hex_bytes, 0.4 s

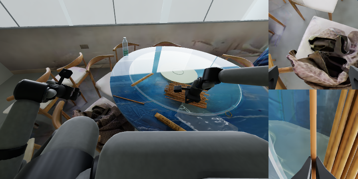R 343 480 352, -1 100 0, 34 0 94, 5. L -361 386 357, -4 76 65, 96 21 -18, 89. Base. Camera 549, 0 72 70, 100 0 0

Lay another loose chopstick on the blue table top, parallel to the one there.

7E97CF7D181F7E8807FFF800800800800800800031800800800
